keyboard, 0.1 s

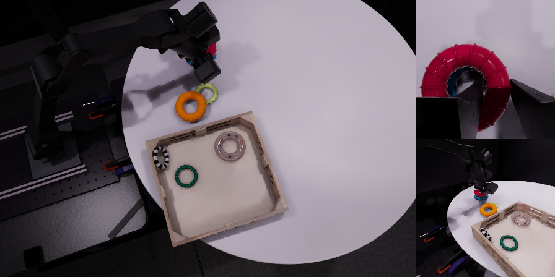R -7 850 518, 38 88 28, 48 7 -88, 25. Camera 899, 0 95 30, 100 0 0

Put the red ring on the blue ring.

> f2 x25
